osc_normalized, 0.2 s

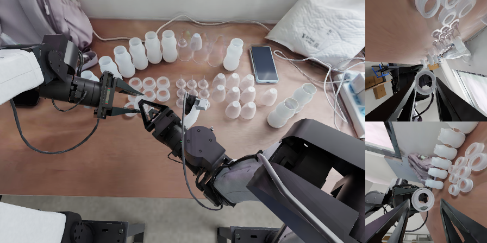R 287 81 133, 71 70 -5, 14 -21 -97, 58. L 300 111 139, 10 -85 -52, 92 -12 37, 38. Camera 50 -10 564, 43 2 -90, 4 -100 -1

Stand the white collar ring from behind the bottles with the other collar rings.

[-0.053, -0.082, 0.007, -0.037, -0.015, 0.025, -0.20, 0.004, 0.000, 0.000, 0.001, -0.004, 0.000, 0.46]
